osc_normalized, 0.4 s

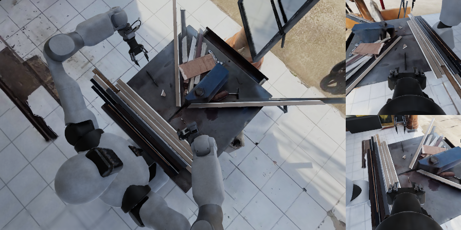R 367 -53 145, 12 46 -88, 97 -26 -1, 59. L 460 396 83, -7 -58 -81, -99 12 0, 60. Camera 222 -126 1219, 13 15 -98, 74 -67 0

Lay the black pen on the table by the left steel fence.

done
